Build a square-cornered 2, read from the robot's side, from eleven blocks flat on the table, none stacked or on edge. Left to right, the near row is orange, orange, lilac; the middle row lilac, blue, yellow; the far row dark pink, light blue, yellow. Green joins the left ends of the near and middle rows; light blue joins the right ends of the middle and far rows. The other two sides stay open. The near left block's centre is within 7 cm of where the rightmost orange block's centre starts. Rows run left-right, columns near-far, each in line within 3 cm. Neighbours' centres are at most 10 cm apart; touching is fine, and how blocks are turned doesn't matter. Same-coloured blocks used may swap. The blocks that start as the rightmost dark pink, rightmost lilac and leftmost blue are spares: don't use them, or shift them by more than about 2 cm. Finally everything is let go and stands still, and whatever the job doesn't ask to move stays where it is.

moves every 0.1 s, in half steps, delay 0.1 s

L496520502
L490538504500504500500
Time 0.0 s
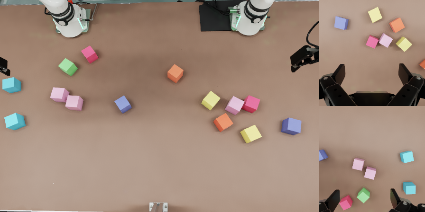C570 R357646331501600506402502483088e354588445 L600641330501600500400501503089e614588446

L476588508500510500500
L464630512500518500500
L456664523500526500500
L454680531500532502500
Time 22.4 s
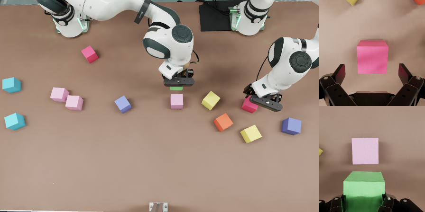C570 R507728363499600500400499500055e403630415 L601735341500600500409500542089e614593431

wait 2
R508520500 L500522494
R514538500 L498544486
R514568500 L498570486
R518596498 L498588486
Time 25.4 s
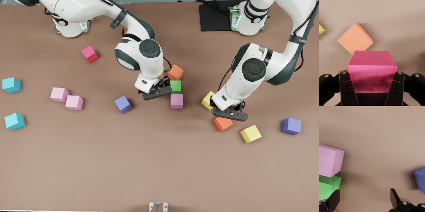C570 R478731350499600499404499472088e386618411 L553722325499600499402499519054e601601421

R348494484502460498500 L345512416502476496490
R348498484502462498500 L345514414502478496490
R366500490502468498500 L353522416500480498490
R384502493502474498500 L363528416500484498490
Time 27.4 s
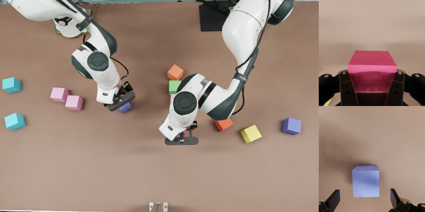C570 R439734342500600500417500444088e366606415 L508728304501600500400501499054e577639400

R504504496
R504504496
R504504496
R504504496
R504504496
R504504496
R504504496
R504504496
R504504496
R504504496
R502502498
hold
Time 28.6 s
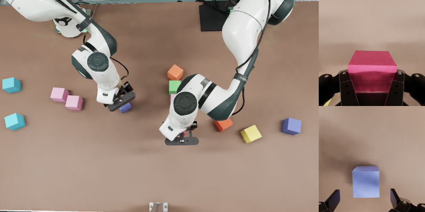C570 R439734342500600500417500444088e366606415 L508728304500600500400500499054e577639400

hold
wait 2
R504522496 L498518494
R508546490 L494538486
R508570488 L494566484
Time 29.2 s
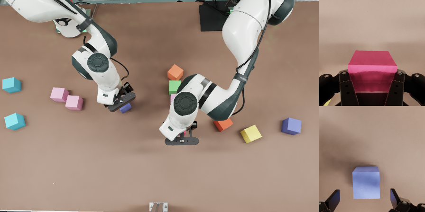C570 R439735342501600500417501444088e366607414 L508729304500600501400500499054e577640400

R506588488 L492590484
R504582488 L492602486
R504570490496498504500 L490602484
R502546490494498504460 L490580482494502504490
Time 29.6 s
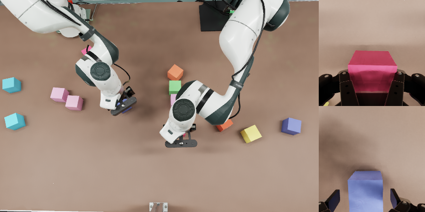C570 R440746342502600503417503444088e367613409 L508740304501600503400501499054e576646398

R500528488494500506460 L490558482494502502490
R498512488492500506460 L492534482494502502490
R498504488492500506460 L494520482
R498502490492500506460 L492512482494502502535
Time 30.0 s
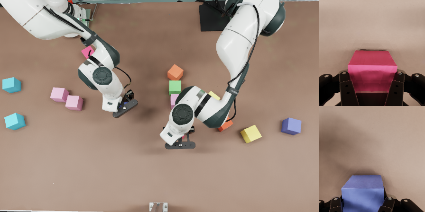C570 R440751342503600503417504444055e368616406 L508750304501600503400501499054e575651397

R496502492492500506460 L492510484494502502535
R492492498492500506460 L494508484494502502535
R488482504492500506460 L494508486494502502527
R484452512494502506490 L500494496496502502514
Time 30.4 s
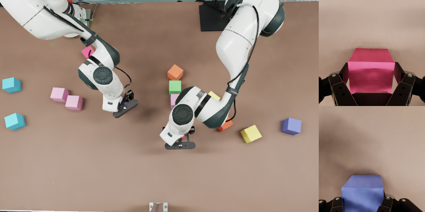C570 R441751341503600503418504443053e368616406 L508750304501600502400501499081e575651397

R478422520494502506490 L508478506
R484394520496502506490 L514438512496500500500
R486378526498502506490 L522398518
R498380528500492506490 L558384517490494498500
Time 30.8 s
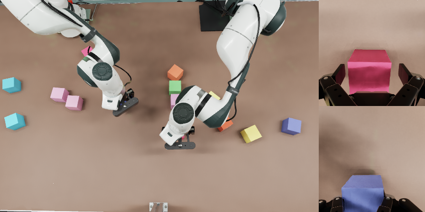C570 R442743340503600500418502443053e368613409 L507747303499600500400499499089e576648398

R512390528500480506490 L594386517484490498500
R532412526502466506490 L648422518476482496500
R550428521502454504490 L690454524470478494500
R570450515504444504490 L716482531466472492500
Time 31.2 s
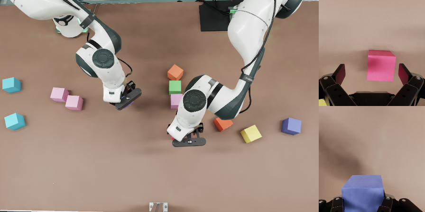C570 R447729342501600498425500434053e368607415 L516731299499599489400498495089e582630402

R582466509504434504490 L723496539464470492500
R600486507504426504490 L719498541460468491500
R612502501502420504490 L711494541460468493500
R620518496502418504490 L701494539460468493500
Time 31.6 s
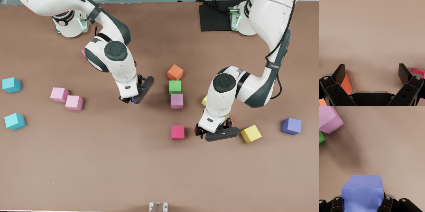C570 R459722344501600499451500413053e372609414 L548731297507595469402501481089e590613410

R624526494502418504490 L694494536462470492500
R608528493502434504490 L682500534466472492500
R594526491502448502490 L672506530470474494500
R566520489500468502490 L634508526480480498500
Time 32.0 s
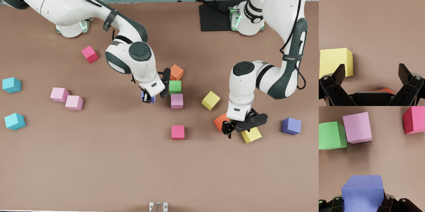C570 R477725345501600500488500401052e381619408 L579732298519585451406502467089e592607417

R546512489500480504490 L602510519486486500500
R528506490498488504490 L564510511492492502500
R518500492498492506490 L542508507494496502500
R508498492498496506490 L522504506
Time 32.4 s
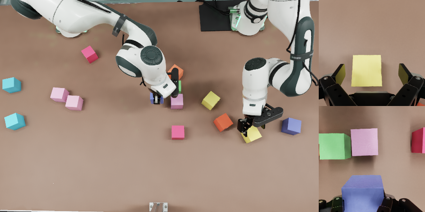C570 R485728345502600501499501400052e386626405 L594734301523582447408501461089e589607418

R502496494498496506490 L512500506
R498496492496496504490 L508496506
R496496494496496504490 L506492504
R494496494496496506490 L508492504
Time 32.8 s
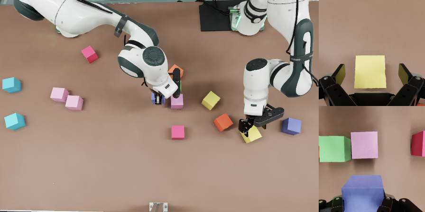C570 R487728344502600502499502400052e388628405 L596735301523581447408501461089e588608417

R494496494496498506490 L508492504
R496496496 L508494506
L504498506
L502500504
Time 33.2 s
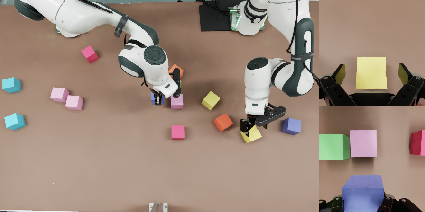C570 R486728344500600500500500400052e388628405 L597734301523581446408500461089e588607418

hold
hold
hold
hold
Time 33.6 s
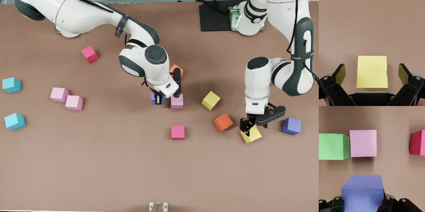C570 R486728344500600500501500400052e388628405 L597734301523581446408500460089e587607418

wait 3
R510514498 L500520494
R520530494 L498542486
R522550494 L500564490
R522566494 L502580492
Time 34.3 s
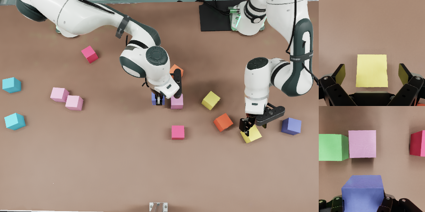C570 R487730343499600500501500400052e389630405 L596736302523581446408499460089e586609417

R516582494 L502574490
R514590492 L500562486
R512584492 L496542482
R510572492 L496526482
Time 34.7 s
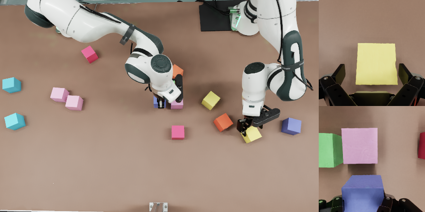C570 R488742343497600500501500400052e393636403 L597747304522582447408499460089e581616413

R510552494500502494490 L496510482
R510534494 L498502482
R510518494 L498498484
R510510494 L500500484
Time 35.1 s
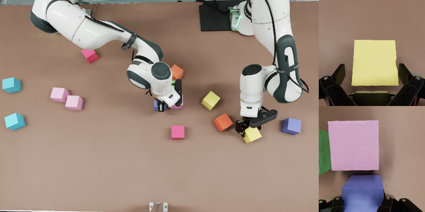C570 R488751343498600501500501400052e394641402 L597749303523582447408500461089e578619412

R510506494496500496536 L500500486
R510504494496500496536 L498502488
R510504496498500496536 L498502488
R508504496498500496529 L498504492
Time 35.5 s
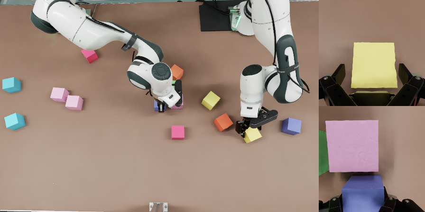C570 R488752343498600501501501400066e394642402 L597749302523581446408500461089e578619412

R504496500498502496517 L500504494500498498460
R500488502 L500504496500498500460
R490462510 L502502498500498500460
R482438518 L502500502500498500460
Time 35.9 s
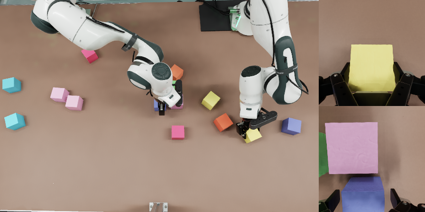C570 R489751343499600500501500400088e394641402 L596749301523581446408500461064e577620412

R476406518 L500500502500500500460
R468382522 L500500504500500500460
R436386523 L502488514500500498460
R406398527 L504474522500500498460
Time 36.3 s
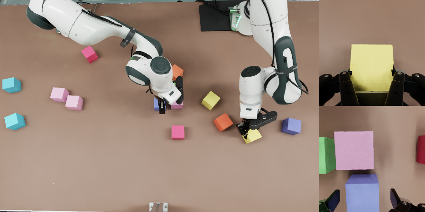C570 R489741341500600497501497400088e392636403 L596749301523581446408499460054e577620412

R372428532508502500500 L500428528
R348452536508502500500 L496388534
R336474536508502500500 L464360534504502502490
R334486538506500498500 L432344537506506504490
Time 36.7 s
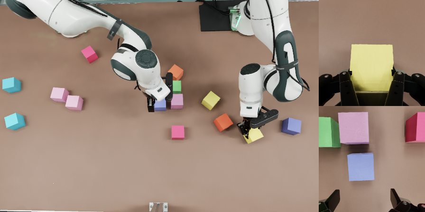C570 R475731340499600497499497400088e382624405 L596742300525579444409501460054e578616416

R337490542506500498500 L382376540506510506490
R339490544 L346414538508514506490
R339488544504502498500 L326456532506518502490
R341486542 L320486522506520498490
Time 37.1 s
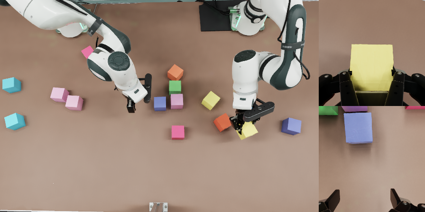C570 R454731339500600499498499400088e369614408 L578724302521580444407498463054e586603425

R341486540502504500500 L318496506504520496490
R343486540 L320494492502522496490
R343486540 L322492482500522496490
R345488540502504498500 L322492476498524496490
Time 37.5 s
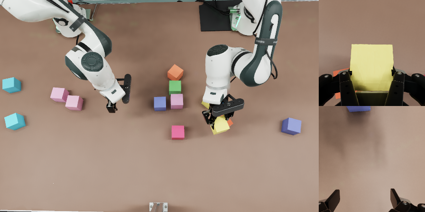C570 R432731340499600499496499400088e360606415 L549724307515582444404499472054e581605427

R344488538 L322492474498524496490
R344490536 L320490472498522496490
R346494536 L318490472498522496490
R348498536500504500500 L316488472498522496490
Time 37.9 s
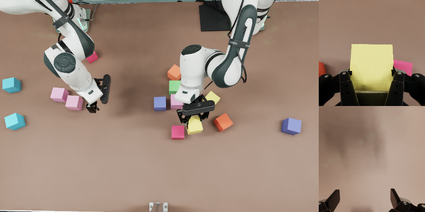C570 R411730340500600500495500400088e353600422 L521724306509582443402499483054e573611425

R352502538 L314492470498520496490
R354506538 L314494470496520498490
R372508536 L316500468496518498490
R388510533498504500500 L320506466496516498490
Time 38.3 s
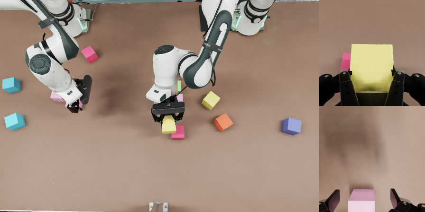C570 R391732341500600501495501400088e349596427 L493725307504582443400499493054e564622422

R414508531 L350508466498512498490
R436504531 L380506466496508498490
R454500531 L420500463
R462498530 L450492465
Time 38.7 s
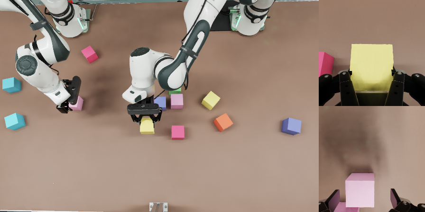C570 R379735341500600501494501400088e346596429 L471729307501582442400500499054e556638419

R470494528 L474482466
R474492528 L490474470
R478490528 L500470472
R480490528 L506470474
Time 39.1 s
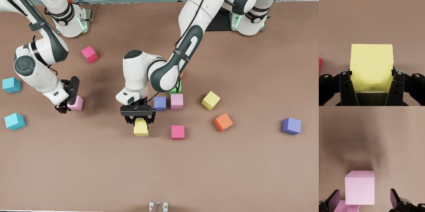C570 R378735341500600501494501400088e346596429 L465731306501581441400501499054e554647418

R480490528 L510472476
R480492528 L508478480
R480492526 L506488488
R484492520 L504496496
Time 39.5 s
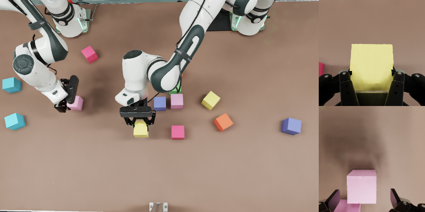C570 R377735343501600500494500400088e347595430 L466728303501580441400501499054e554647417

R490494512
R498496504 L498502504
L498502504
R506502496
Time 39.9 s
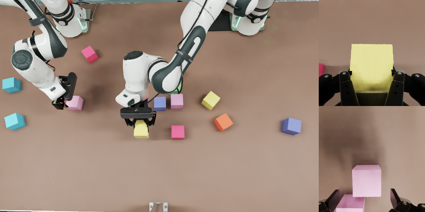C570 R374734345500600500493500400088e348593433 L466728302501581441400500499054e555647416

R508504496
R506504496
R506504496
R506504496
R506504496
R506504496
R506504496
R506504496
R504504496
R504504496
R504504496
R502502496
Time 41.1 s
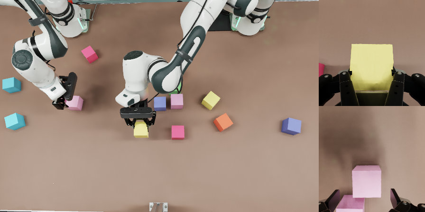C570 R375734345500600500493500400088e348593433 L466728303501581441400500499054e555647416

hold
hold
hold
hold
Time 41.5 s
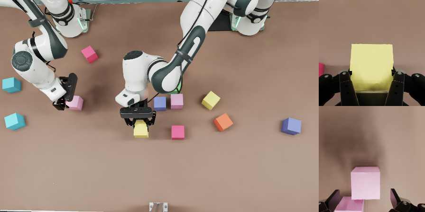C570 R375734345501600500493500400088e348594432 L466728303501581441400500499054e555648416

hold
R498522496 L496520494
R500546490 L492540490
R500570488 L490568490
R500590488 L488588488
R504586490 L490594488
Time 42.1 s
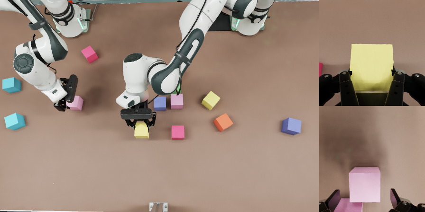C570 R375739344501600500494500400088e346596429 L466734303502581442400502500054e554651416

R504574490 L488590488500498506490
R504550490498502504460 L488568486498498508490
R502532490498502506460 L488548484498498510490
R500516490496502506460 L488526482498498510490
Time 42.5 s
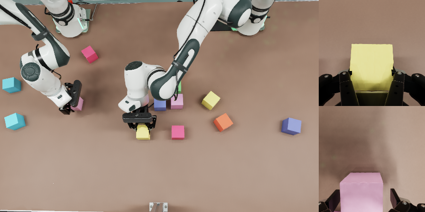C570 R376750344503600502493502400080e343601421 L466748304503581442400505501054e553661415

R498506492496500506460 L490512482498496510490
R498502492496500506460 L492504484498496510535
R496502494496500506460 L494506486500496510535
R494492504496500506460 L496506488500496510535
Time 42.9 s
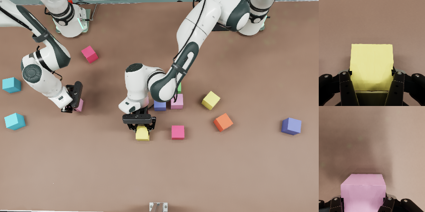C570 R376751344503600502493502400056e342602419 L465750303502581441400504501058e553665414

R494480514496500506490 L498504488500496508527
R494438520496500506490 L504490496500496508514
R494394528496500506490 L510474504500496510500
R508362538498502506490 L516436510502498508500
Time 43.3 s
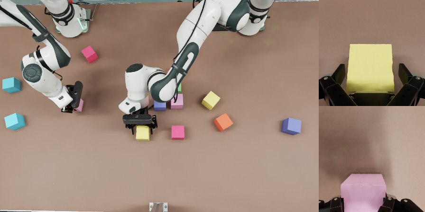C570 R377749343503600501493501400056e343601421 L465750302502581441400503501089e553664414

R515346548498500508490 L524400518
R541366565498498512490 L552384533510504502500
R565394577498496512490 L577386549516512500500
R593436589498496512490 L619420578524524496500
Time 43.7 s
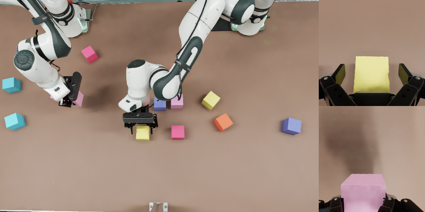C570 R385729345505600500493501400056e350593434 L466738301499580441400499501089e555653415

R613466593500496510490 L651452602534532496500
R625486590500498510490 L674482624542542493500
R633492588500500508490 L680494638546548493500
R633494582500500506490 L676496644546552493500
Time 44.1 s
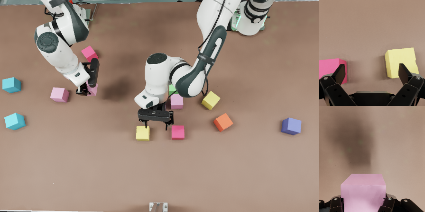C570 R406724356503600500497500400056e360589443 L486730306495588452401502515089e566628415

R631494578500498506490 L670490644544554491500
R631496572500498508490 L662488640540554489500
R635498566500498508490 L658486634538554488500
R645506564 L658488632536550484500
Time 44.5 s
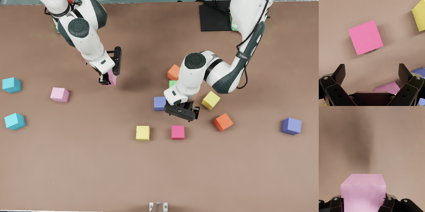C570 R429723369502600499498499400056e364590444 L513732320491597476408501539089e586611415

R651512562502498502490 L656490628534550484500
R645522558 L648496620528544484500
R635530554 L639502614522538486500
R603532539504500502490 L609504599514528490500
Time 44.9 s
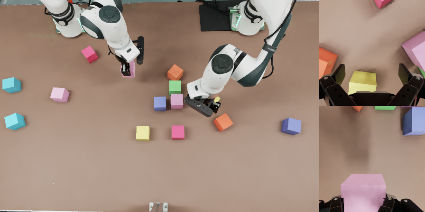C570 R452723380501600498500498400056e367593437 L537733333496600494419500558089e598603419

R576530527 L581502585510522494500
R546522511 L549496567506516496500
R528516502 L529492554502510498500
R512508496498502506490 L511488540500508500500
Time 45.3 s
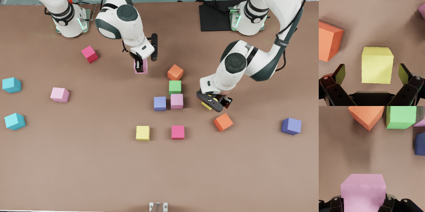C570 R465727385503600501501501400056e371598429 L551736342500600501424500565089e602599422

R504504494498500506490 L502486532498508502500
R498502494498500506490 L498484526498508502500
R496502494496500506490 L496484524498506502500
R496502494496500506490 L496484522498506502500
